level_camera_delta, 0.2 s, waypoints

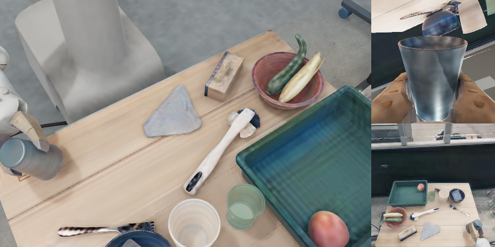R -291 596 311, 61 0 -79, 73 -39 56, 72. Camera 707, 0 84 55, 100 0 0

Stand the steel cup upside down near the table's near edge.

R481513506477502524489
